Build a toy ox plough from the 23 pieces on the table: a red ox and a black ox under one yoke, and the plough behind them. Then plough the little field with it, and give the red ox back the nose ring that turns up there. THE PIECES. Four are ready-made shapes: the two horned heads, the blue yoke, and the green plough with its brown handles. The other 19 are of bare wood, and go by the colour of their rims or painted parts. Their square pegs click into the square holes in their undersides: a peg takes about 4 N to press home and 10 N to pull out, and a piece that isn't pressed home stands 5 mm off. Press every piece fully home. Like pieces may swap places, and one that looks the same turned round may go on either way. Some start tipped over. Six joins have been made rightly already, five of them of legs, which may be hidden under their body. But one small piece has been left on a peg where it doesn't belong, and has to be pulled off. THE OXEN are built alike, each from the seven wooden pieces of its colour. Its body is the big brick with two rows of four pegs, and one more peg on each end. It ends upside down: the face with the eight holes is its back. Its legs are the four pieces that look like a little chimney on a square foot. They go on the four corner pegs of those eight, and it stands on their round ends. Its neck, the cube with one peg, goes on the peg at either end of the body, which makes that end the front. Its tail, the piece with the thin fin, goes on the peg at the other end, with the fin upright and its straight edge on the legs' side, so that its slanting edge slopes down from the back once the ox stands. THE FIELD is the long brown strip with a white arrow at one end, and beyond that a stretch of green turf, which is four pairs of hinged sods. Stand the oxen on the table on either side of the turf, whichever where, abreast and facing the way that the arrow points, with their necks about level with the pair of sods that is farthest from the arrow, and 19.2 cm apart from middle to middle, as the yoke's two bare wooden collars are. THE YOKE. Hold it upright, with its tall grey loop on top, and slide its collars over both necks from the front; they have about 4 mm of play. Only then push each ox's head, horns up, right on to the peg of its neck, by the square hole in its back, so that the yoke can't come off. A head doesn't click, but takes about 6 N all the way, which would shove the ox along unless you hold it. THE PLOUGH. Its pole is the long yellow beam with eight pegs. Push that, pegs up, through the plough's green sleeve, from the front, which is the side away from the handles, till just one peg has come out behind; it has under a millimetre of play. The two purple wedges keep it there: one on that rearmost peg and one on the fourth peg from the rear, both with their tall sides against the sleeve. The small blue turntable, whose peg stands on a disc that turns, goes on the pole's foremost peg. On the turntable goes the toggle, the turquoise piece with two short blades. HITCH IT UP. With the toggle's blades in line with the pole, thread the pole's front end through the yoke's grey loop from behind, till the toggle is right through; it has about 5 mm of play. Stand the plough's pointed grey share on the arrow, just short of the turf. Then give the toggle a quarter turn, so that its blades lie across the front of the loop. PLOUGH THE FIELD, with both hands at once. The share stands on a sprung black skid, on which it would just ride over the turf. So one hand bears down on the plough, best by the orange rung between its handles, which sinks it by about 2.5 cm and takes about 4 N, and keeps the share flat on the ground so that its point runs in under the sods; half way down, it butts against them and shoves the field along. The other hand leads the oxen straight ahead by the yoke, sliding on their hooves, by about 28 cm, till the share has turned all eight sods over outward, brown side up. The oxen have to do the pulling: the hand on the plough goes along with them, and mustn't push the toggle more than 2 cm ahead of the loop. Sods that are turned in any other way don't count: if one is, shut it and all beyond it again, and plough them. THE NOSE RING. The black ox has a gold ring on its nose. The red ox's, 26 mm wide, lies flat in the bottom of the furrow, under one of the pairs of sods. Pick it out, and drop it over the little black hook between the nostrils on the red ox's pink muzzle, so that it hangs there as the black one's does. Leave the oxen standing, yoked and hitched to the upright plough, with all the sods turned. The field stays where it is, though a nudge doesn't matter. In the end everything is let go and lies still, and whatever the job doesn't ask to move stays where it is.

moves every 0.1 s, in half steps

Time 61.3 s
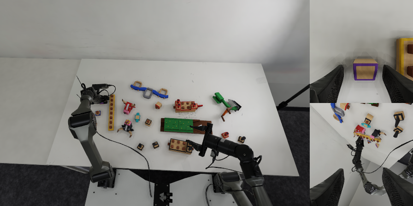C561 R535686315425544550473549417060 L407748394497595532600501505060

L503504503
hold
hold
hold
hold
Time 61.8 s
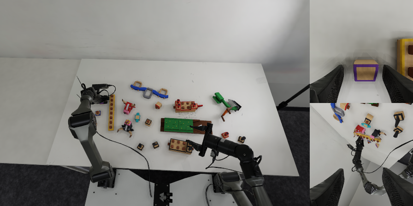C561 R535686315425544550473549417060 L407748394497595532600501505060

L500500500500500500460
L500500497500500500460
L500500497500500500460
L500500500500500500471
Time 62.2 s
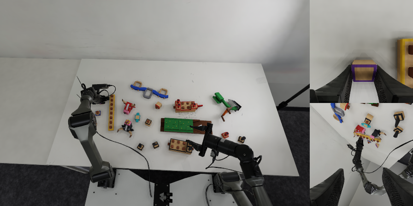C561 R535686315425544550473549417060 L407748394497595532600501505031

L502500499500500500471
L502500499500500500471
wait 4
L503474497
L506446495
L527430480497500500490
L545420470497498500490
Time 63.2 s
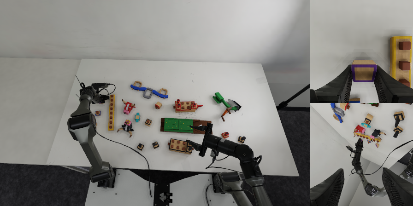C561 R535686315425544550473549417060 L410742392498595532600500506031

L562430462
L564448452496498501490
L558462451493496501490
L537474467
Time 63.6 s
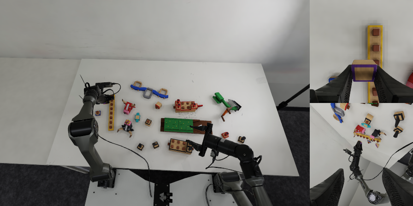C561 R535686315425544550473549417060 L420734386498595530600500508031

L530482470
L525486471
L528488471
L523488478500498503490
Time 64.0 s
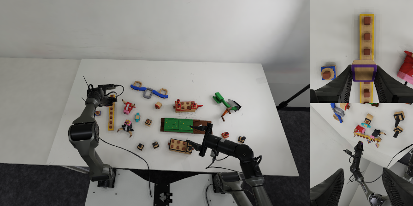C561 R535686315425544550473549417060 L424733380498596528600500509031

L514496488
L506502498
L501506502
L500508503
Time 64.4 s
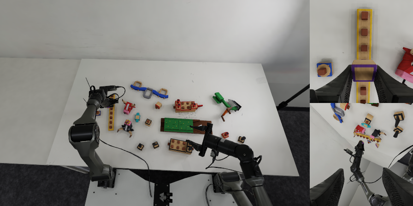C561 R535686315425544550473549417060 L426734379497596528599500510031

L500510503
L501512502
L503510503
L503506503
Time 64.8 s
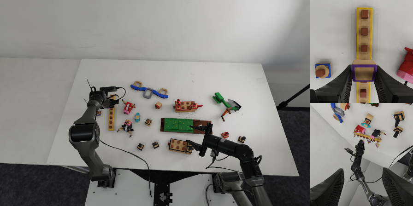C561 R535686315425544550473549417060 L426736379497596529599500510031

hold
hold
hold
hold
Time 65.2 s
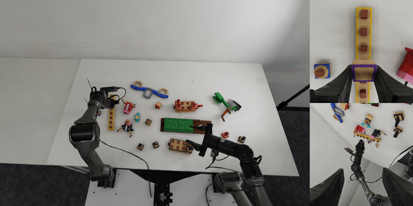C561 R535686315425544550473549417060 L426736379497596529600501510031

hold
hold
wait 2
L500502503
L500508503
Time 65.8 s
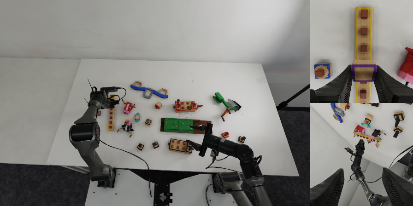C561 R535686315425544550473549417060 L426736379496596528600501510031

L501510502
L501514502
L502516499
L502516496
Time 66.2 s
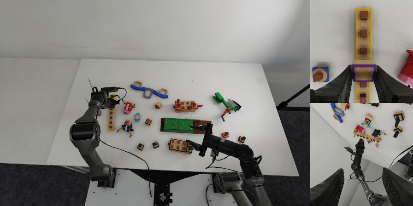C561 R535686315425544550473549417060 L426738380496596529600501510031

L501510494
L501506494
L501504494
L501504494
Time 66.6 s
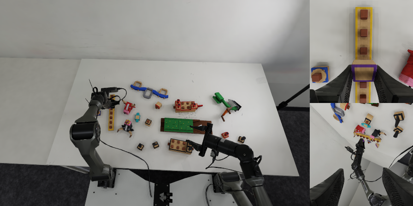C561 R535686315425544550473549417060 L426738380496596529600501510031

L502504496
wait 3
L499504498
L499506498
L499510498
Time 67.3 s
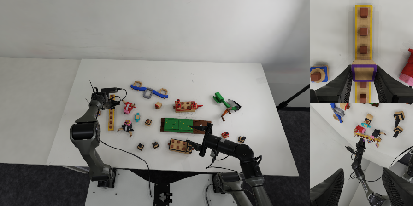C561 R535686315425544550473549417060 L426739379496596529600501510031

L499512498
L500512500
L500512500
L500512500
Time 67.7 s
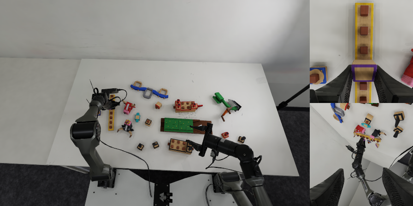C561 R535686315425544550473549417060 L426741379496596529600501510031

L500512500
L500508500
L500506497
L499508496
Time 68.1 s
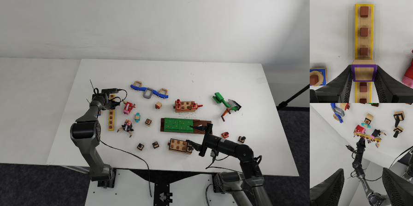C561 R535686315425544550473549417060 L426741380496595530600501510031

L499506496
L501506494
L501506494
L501506494
L501506494
L501506494
L501506494
L499506496
L499506496
L499506496
L500494497
L499482498
L501468494
L501454494
L501456502
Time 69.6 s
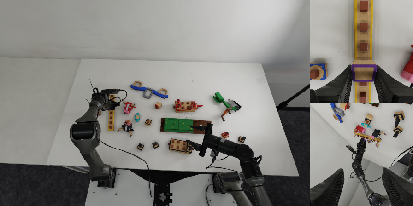C561 R535686315425544550473549417060 L426740378496596526600501509031

L499464508
L499472511
L499476511
L499476511
L499476511
L499476511
L499476511
L499476511
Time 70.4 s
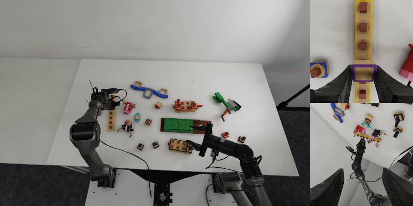C561 R535686315425544550473549417060 L426739378497596526600501509031

L499476511
L498480510
L499488506
L500494503
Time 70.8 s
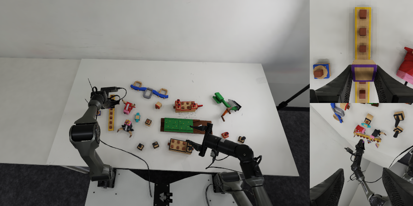C561 R535686315425544550473549417060 L426736379496596528600501509031

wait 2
L498504501
L498510501
L498512501
L498516501
L497522500
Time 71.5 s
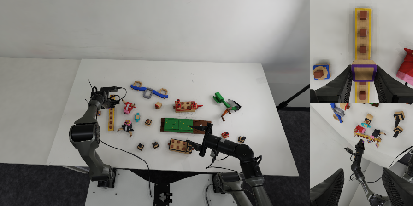C561 R535686315425544550473549417060 L426736379496596529600501510031

L497524500
L499520498
L499516498
L499514498
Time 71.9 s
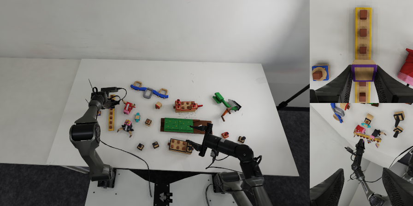C561 R535686315425544550473549417060 L426737379496596529600501510031

L499514498
L499514498
L499514498
L499510498
L499506498
